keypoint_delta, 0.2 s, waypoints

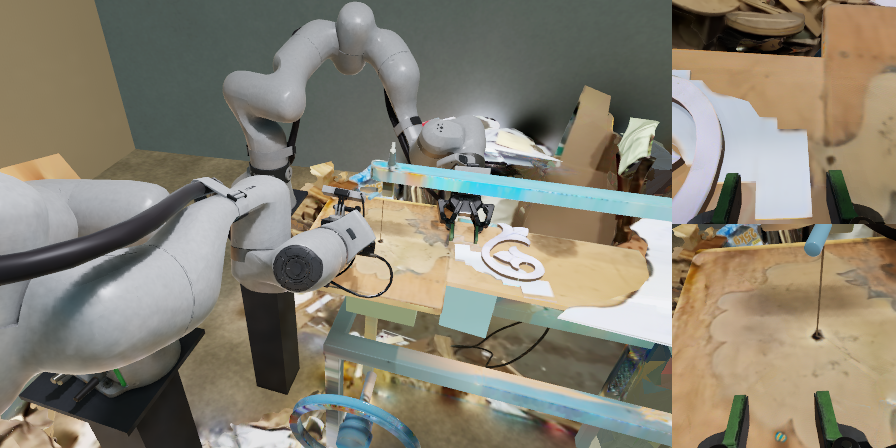R 31 548 765, 25 45 86, 96 1 -28, 38. L 316 621 868, -15 55 -82, -98 0 18, 49. Camera 652, 0 56 83, 100 0 0

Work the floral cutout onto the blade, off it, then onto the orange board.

R500500500496500501504500499 L500506497504500499495500501
